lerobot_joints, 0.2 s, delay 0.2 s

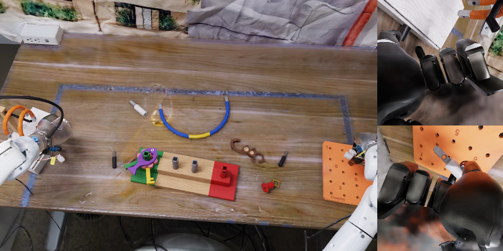R joints -45 -5 35 -104 -87 26 66, 525 -493 86, -1 1 -100, -89 46 1, 16, tips 1 -148 241, 0 -174 241, 9 -146 145, 33 -145 138, 48 -147 128. L joints 70 67 -1 -106 66 -18 -27, 513 431 65, 16 47 -87, 95 -31 0, 33, tips -38 148 232, -37 190 232, -13 155 133, 7 158 128, 24 168 121. Camera -8 -32 1105, 51 4 -86, 8 -100 0
{"right_j1.pos": -45.1, "right_j2.pos": -5.3, "right_j3.pos": 34.9, "right_j4.pos": -104.0, "right_j5.pos": -87.2, "right_j6.pos": 25.8, "right_j7.pos": 66.0, "right_grip.pos": 17, "right_thumb_x.pos": 1.5, "right_thumb_y.pos": -147.9, "right_thumb_z.pos": 241.2, "right_index_x.pos": 0.5, "right_index_y.pos": -174.2, "right_index_z.pos": 241.5, "right_middle_x.pos": 9.0, "right_middle_y.pos": -145.7, "right_middle_z.pos": 144.6, "right_ring_x.pos": 32.9, "right_ring_y.pos": -145.4, "right_ring_z.pos": 137.7, "right_little_x.pos": 48.2, "right_little_y.pos": -147.3, "right_little_z.pos": 128.2, "left_j1.pos": 69.9, "left_j2.pos": 66.5, "left_j3.pos": -0.5, "left_j4.pos": -105.8, "left_j5.pos": 65.8, "left_j6.pos": -18.2, "left_j7.pos": -26.9, "left_grip.pos": 35, "left_thumb_x.pos": -37.8, "left_thumb_y.pos": 147.8, "left_thumb_z.pos": 232.1, "left_index_x.pos": -36.9, "left_index_y.pos": 189.6, "left_index_z.pos": 231.6, "left_middle_x.pos": -13.0, "left_middle_y.pos": 155.2, "left_middle_z.pos": 133.2, "left_ring_x.pos": 7.2, "left_ring_y.pos": 158.4, "left_ring_z.pos": 128.1, "left_little_x.pos": 23.7, "left_little_y.pos": 168.3, "left_little_z.pos": 120.8}

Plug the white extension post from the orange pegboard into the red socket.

{"right_j1.pos": -48.3, "right_j2.pos": -22.2, "right_j3.pos": 23.5, "right_j4.pos": -115.2, "right_j5.pos": -71.5, "right_j6.pos": 5.9, "right_j7.pos": 78.6, "right_grip.pos": 0, "right_thumb_x.pos": 1.5, "right_thumb_y.pos": -147.9, "right_thumb_z.pos": 241.1, "right_index_x.pos": 0.5, "right_index_y.pos": -174.0, "right_index_z.pos": 241.4, "right_middle_x.pos": 9.0, "right_middle_y.pos": -145.7, "right_middle_z.pos": 144.6, "right_ring_x.pos": 32.9, "right_ring_y.pos": -145.4, "right_ring_z.pos": 137.7, "right_little_x.pos": 48.2, "right_little_y.pos": -147.3, "right_little_z.pos": 128.2, "left_j1.pos": 69.9, "left_j2.pos": 66.5, "left_j3.pos": -0.5, "left_j4.pos": -105.8, "left_j5.pos": 65.8, "left_j6.pos": -18.2, "left_j7.pos": -26.9, "left_grip.pos": 38, "left_thumb_x.pos": -37.9, "left_thumb_y.pos": 147.9, "left_thumb_z.pos": 232.1, "left_index_x.pos": -36.7, "left_index_y.pos": 189.0, "left_index_z.pos": 231.5, "left_middle_x.pos": -12.9, "left_middle_y.pos": 155.2, "left_middle_z.pos": 133.3, "left_ring_x.pos": 7.2, "left_ring_y.pos": 158.4, "left_ring_z.pos": 128.1, "left_little_x.pos": 23.7, "left_little_y.pos": 168.4, "left_little_z.pos": 120.8}
